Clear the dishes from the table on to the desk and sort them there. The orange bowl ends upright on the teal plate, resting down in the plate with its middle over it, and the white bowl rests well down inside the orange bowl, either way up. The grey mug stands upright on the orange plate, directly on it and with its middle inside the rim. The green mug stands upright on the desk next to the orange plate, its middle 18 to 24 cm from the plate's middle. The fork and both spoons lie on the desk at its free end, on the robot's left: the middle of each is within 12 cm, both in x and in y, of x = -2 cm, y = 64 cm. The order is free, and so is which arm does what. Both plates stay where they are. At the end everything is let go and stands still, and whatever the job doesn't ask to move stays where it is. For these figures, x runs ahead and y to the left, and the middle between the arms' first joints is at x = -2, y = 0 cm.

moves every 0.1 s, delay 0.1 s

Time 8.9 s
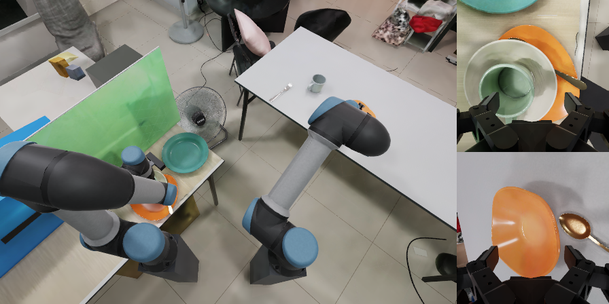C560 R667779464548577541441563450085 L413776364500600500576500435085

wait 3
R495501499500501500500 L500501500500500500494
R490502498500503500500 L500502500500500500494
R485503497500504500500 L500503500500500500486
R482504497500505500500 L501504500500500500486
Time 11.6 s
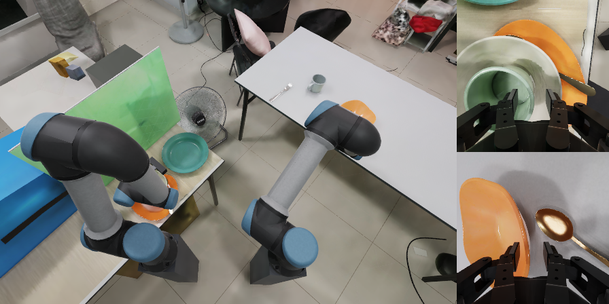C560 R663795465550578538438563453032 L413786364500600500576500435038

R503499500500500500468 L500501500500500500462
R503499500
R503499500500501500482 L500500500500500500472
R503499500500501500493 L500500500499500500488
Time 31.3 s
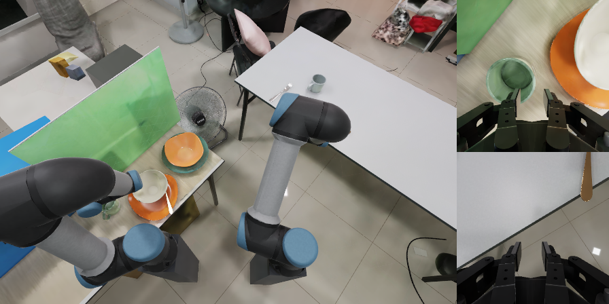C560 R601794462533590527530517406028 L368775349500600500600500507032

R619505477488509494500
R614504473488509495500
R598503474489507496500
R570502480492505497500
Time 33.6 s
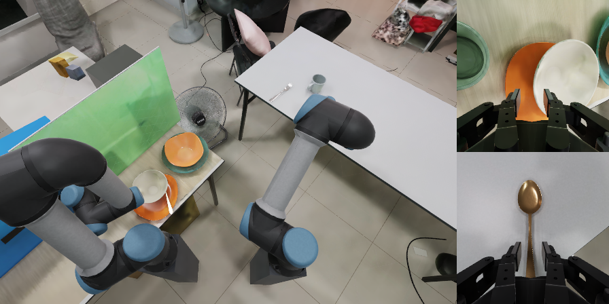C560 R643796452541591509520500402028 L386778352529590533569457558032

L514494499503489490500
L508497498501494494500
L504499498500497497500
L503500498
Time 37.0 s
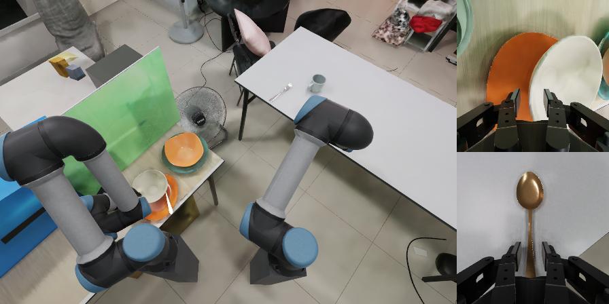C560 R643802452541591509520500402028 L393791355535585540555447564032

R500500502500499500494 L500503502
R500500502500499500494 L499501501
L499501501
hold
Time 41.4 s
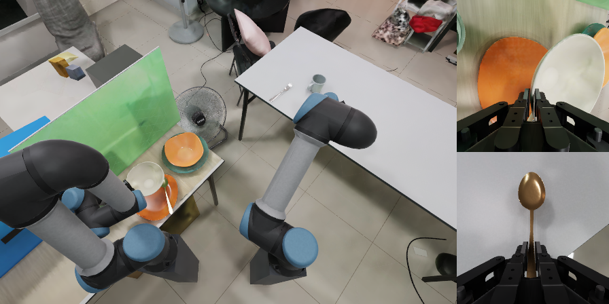C560 R643789453541591509521500402009 L393772355535585540555447564006

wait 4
L501500508
L504500529500503500494
L513500559500506501494
L527500593500509501494
L547499620500512501494
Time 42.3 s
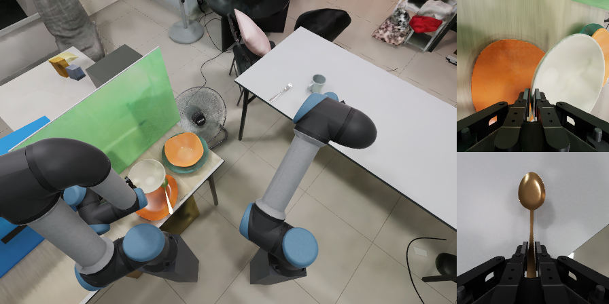C560 R643789453541591509521500402009 L395772364535585539557447563006

L543499600500510500494
L562497607500510500494
L576496604500510500494
L563497581500508500494
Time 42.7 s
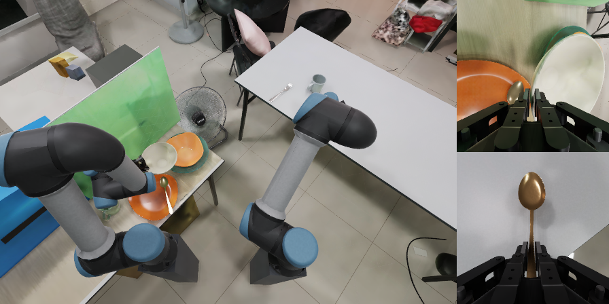C560 R643789453541591509521500402009 L408771389538585535563448558006

L568496575500508499494
L557497557500506499494
L542498540500504499494
L527499525
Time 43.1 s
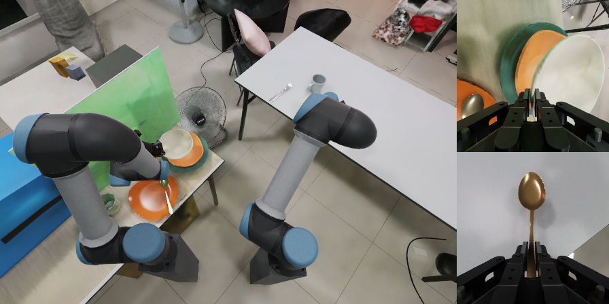C560 R643789453541591509521500402009 L424770406541585533566447554006

L515501514
L507501507
L503502504
L501501503
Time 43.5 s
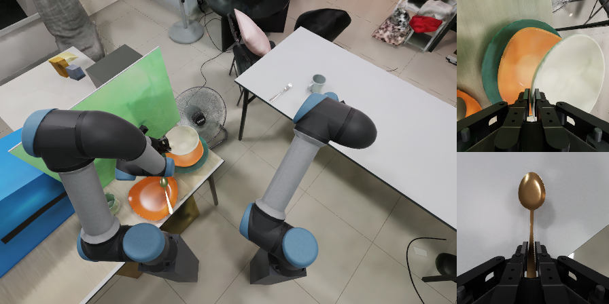C560 R643789453541591509521500402009 L427770408542585533566447553006

L501501502
L500501502
L500501502
L500501502
L500501502
L500501502
L500501502
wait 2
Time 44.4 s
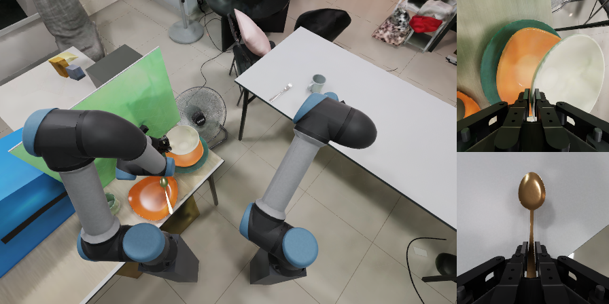C560 R643789453541591509521500402009 L428770409542585533566447553006

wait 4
L500505499
L499510499
L499515500
L499518500
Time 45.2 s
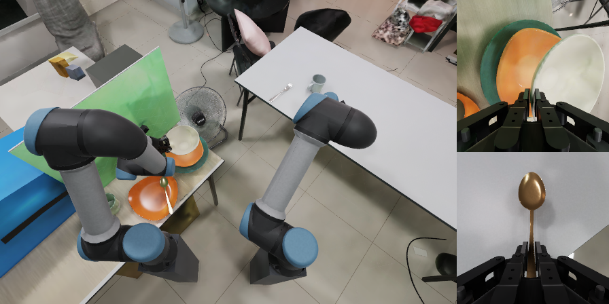C560 R643789453541591509521500402009 L428771409542585533566447553006

L498520500
L498520501
L498520501
L498520501
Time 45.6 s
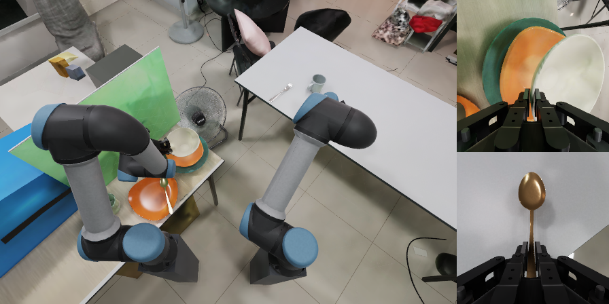C560 R643789453541591509521500402009 L427776409542585532566447553006

L498521501
L498521501
L498521501
L498520501
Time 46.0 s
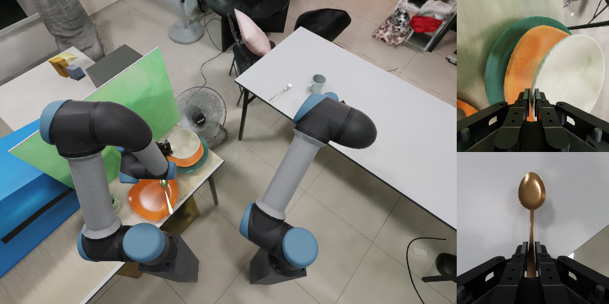C560 R643789453541591509521500402009 L427781409542585532566447553006

L498519501
L498517501
L499516501
L499514501
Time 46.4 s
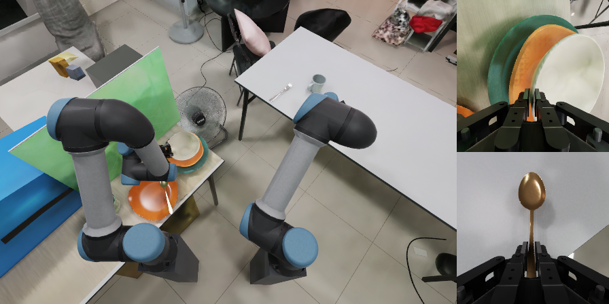C560 R643789453541591509521500402009 L427786409542585532566447553006

L499510501
L499506501
L499503501
hold
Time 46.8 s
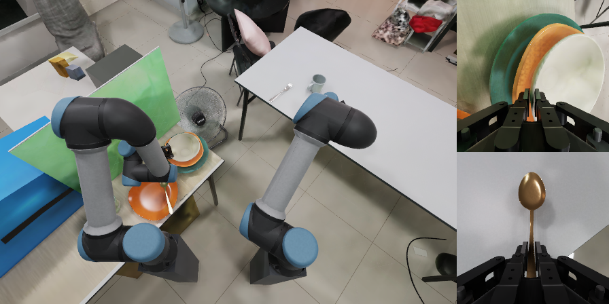C560 R643789453541591509521500402009 L427789410542585532566447553006

L500500500501500500514
L500499500501500500511
L500499500501500500511
L500499499500500500511
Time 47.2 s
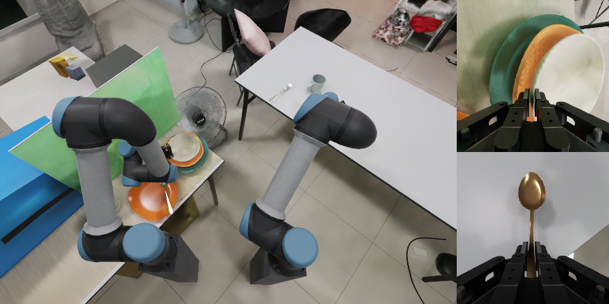C560 R643789453541591509521500402009 L427789410542585533566447553011

L497493496500500500506
L494487493
L493474492499500500505
L492463491499500500505
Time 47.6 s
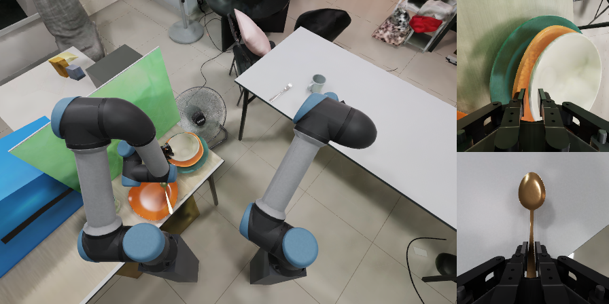C560 R643789453541591509521500402009 L426788410542585533566447553017

L494459493499500500511
L496459494500500500511
L498469495500500500508
L499479496500500500505
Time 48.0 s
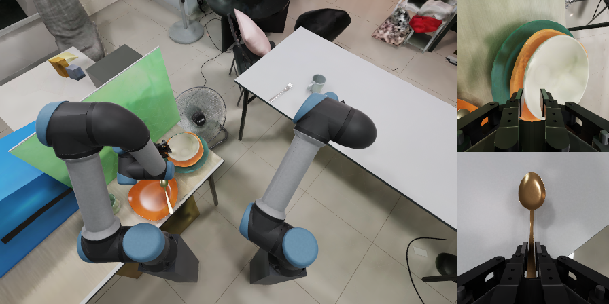C560 R643789453541591509521500402009 L424779409542585533566447553024

L499488497
L500493497
L500496498
L500497498
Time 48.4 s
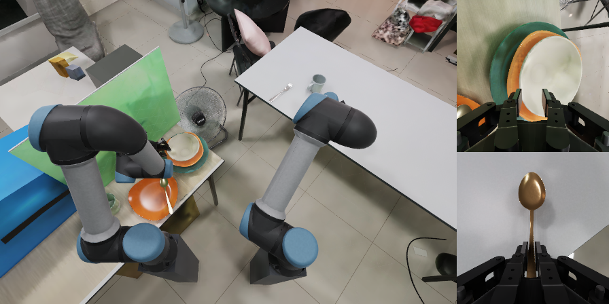C560 R643789453541591509521500402009 L424775408542585533566447553028

L500498498
L500498498
L500498498
L500498498
L500498498
L500499498
L500499498
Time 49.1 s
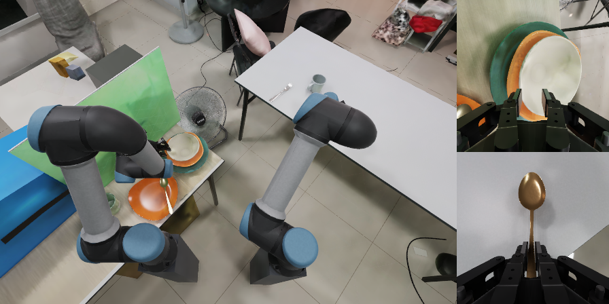C560 R643789453541591509521500402009 L424775408542585533566447553028

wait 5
L500498498501503501500
L501496497502506502500
L501492495504510504500
L502489492505515505500
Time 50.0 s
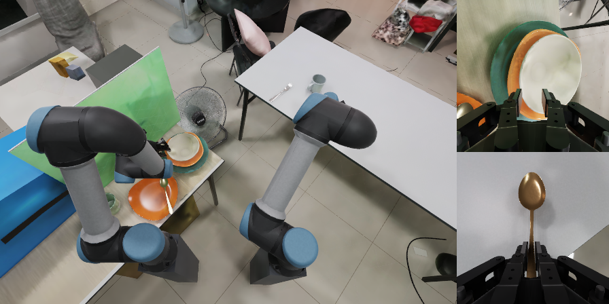C560 R643789453541591509521500402009 L424774407542585533568447551028

L503485490507519507500
L504482487509523508500
L505479485510526509500
L505477482511530510500
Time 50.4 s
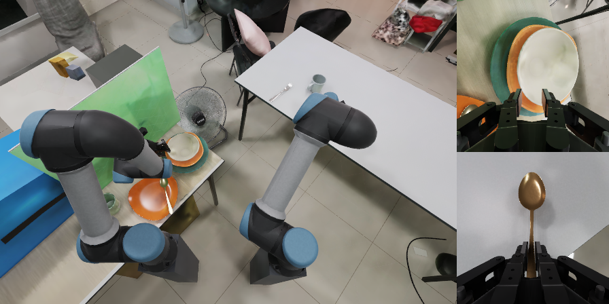C560 R643789453541591509521500402009 L424771405542585531577448537028

L506476480512533511500
L506475477513535511500
L507475475515537511500
L507474473515539511500
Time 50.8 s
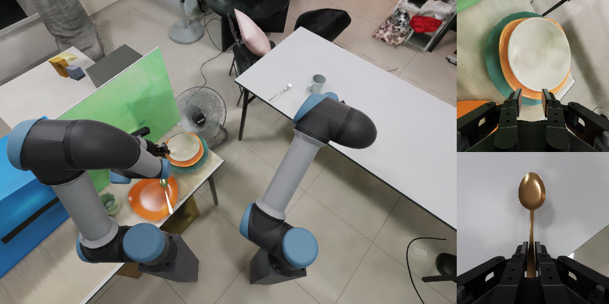C560 R643789453541591509521500402009 L425765400543586529588453510028

L507474471516540512500
L507475470516541512500
L507476469517542512500
L507478468517542511500
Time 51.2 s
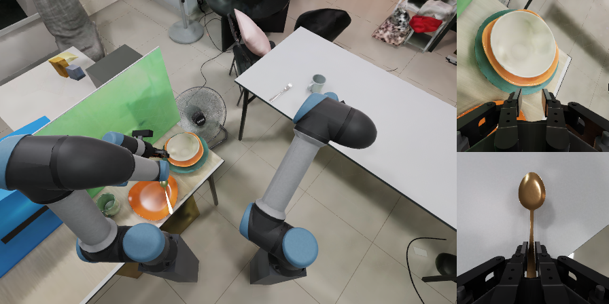C560 R643789453541591509521500402009 L426758393544586526588464471028

L507479468517541510500
L506481468516540510500
L506482468516539509500
L506484469515537509500
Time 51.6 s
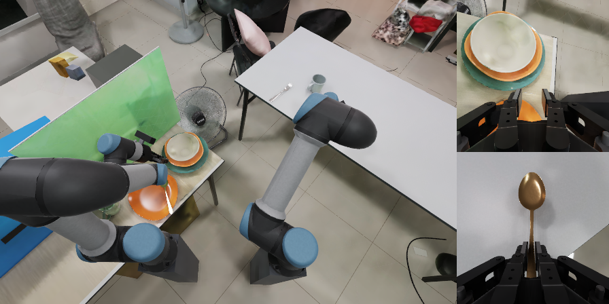C560 R643789453541591509521500402009 L427754386545586523577476441028

L506486470514535508500
L505488473513532507500
L505490475512529506500
L504492478510526505500
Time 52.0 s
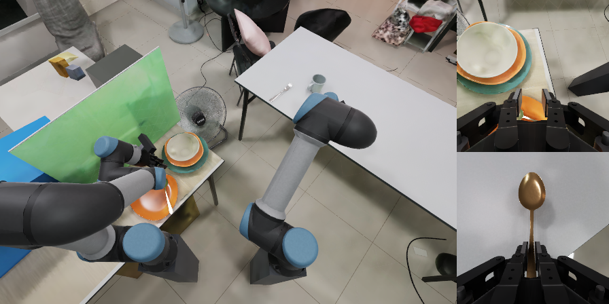C560 R643789453541591509521500402009 L428750379546587521558489419028

L504493481509522504500
L503495485507517503500
L503497489505512502500
L502498493503508501500
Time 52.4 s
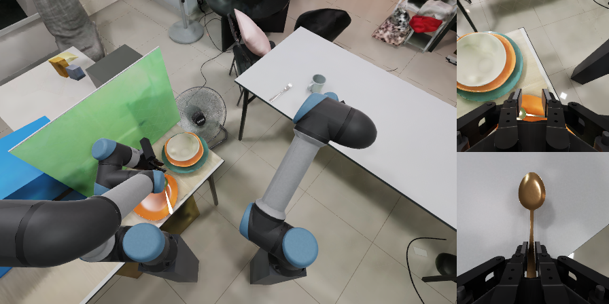C560 R643789453541591509521500402009 L429748374546587519540498408028

L502499496502505501500
L501499498
hold
hold
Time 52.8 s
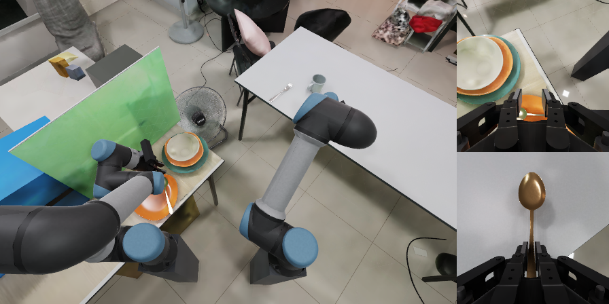C560 R643789453541591509521500402009 L429748373547587518537500407028

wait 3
R498499501
R490499503499496501491
R478498507498492502491
R463496511496485502491
R446493516495479503491
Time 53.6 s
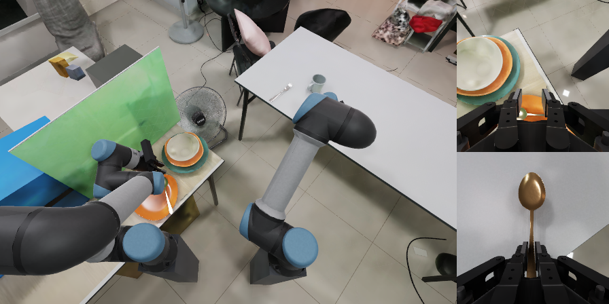C560 R641790453540591509523500403009 L429748373546587518536500407028

R429490519494472504491
R412487520493466504491
R397485520493460505491
R382484518492454505491
